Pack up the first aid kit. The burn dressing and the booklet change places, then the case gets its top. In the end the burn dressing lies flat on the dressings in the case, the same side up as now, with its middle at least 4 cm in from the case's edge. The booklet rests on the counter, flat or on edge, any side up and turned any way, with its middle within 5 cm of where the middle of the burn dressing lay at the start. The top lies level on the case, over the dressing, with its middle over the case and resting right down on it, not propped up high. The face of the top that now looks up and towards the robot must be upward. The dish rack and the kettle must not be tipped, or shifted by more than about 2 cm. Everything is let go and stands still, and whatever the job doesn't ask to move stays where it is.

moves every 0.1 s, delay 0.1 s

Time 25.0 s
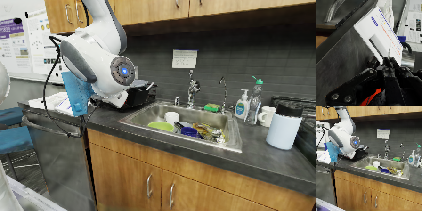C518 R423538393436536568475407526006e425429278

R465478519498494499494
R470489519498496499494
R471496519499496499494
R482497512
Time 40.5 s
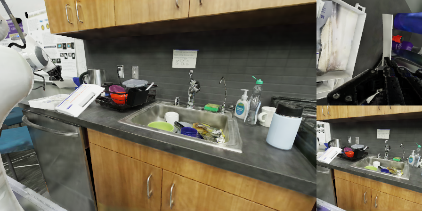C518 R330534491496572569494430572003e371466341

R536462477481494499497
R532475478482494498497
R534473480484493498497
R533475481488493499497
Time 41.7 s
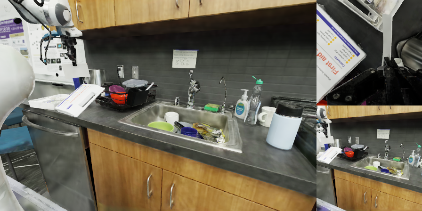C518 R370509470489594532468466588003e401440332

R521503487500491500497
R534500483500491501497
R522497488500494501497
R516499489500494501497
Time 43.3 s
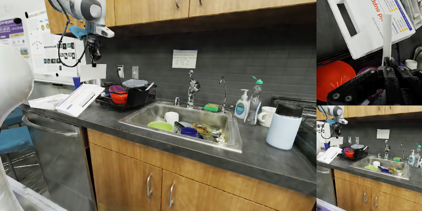C518 R410509447472592526435462566003e422430311

R513509482504492505497
R525511473505491507497
R516503482503494505497
R508506484504495505497
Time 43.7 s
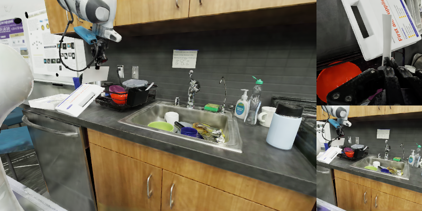C518 R417512439463589527432454557003e427429304

R509511480505493506497
R518514473506493509497
R518511472507492509497
R513512474507492509497
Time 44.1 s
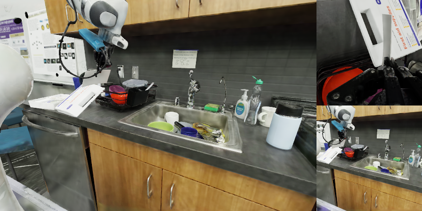C518 R422517430452583529431444547003e432429298

R512514476506493509497
R512516477506494509497
R510519480506495510497
R509524480506495510497
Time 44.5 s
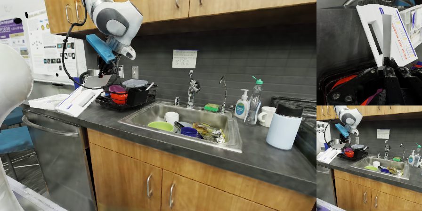C518 R428523420439573530435432535003e436429294

R508529486505497510497
R505532493504499510497
R502534497503500508497
R502522498502500505497
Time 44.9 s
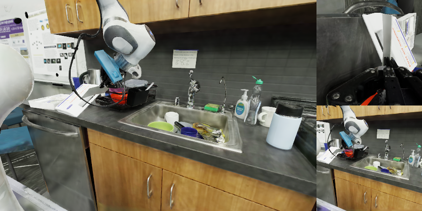C518 R430535414428562532445421528003e436430300

R502515499502500505497
R502514500502501505497
R502519499502501504497
R500515501501500503497
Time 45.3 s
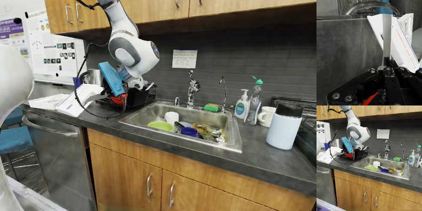C518 R431543413424556534451417526003e431431311

R501509500501501503497
R503507500
R501507500501500502497
R501507500
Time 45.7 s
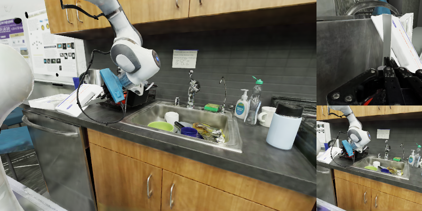C518 R431547412422553535454415526003e426432319

R502509500501500502497
R500507501
R501504500501501501497
R501502500
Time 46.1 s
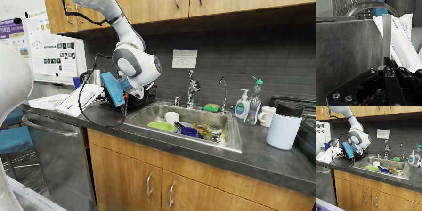C518 R431549412421550535456414525003e424434324

hold
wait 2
R497510507
R494517513
R492521515
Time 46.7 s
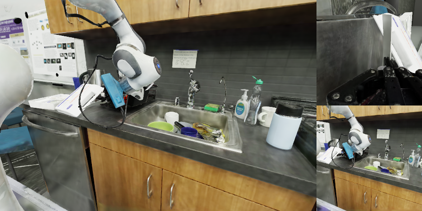C518 R430551413421550536457413525003e424435325

R496511510
R500505506
R501506504
R497511506
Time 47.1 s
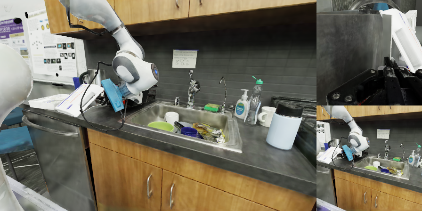C518 R429556417421550536457414525003e420439333

R496510507
R499507505
R501506503
R500507503
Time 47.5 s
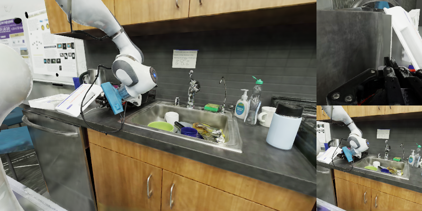C518 R427560419421550536456414525003e419441337

R498508504
R499506503
R501503501
hold
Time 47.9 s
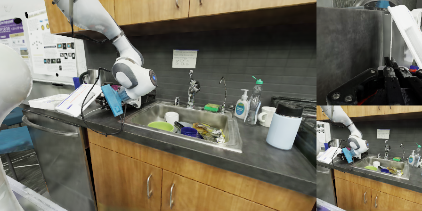C518 R427562420421550535456414525003e418443339

hold
hold
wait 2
R502503499500500500519
R504506498500500500519
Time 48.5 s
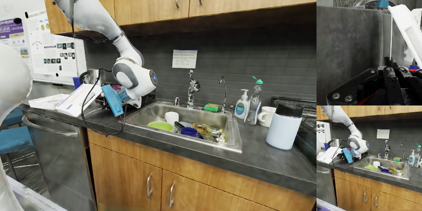C518 R427562420421550535456414525004e418443340

R507511496500500500518
R508512496500500501508
R513507494
R517501491
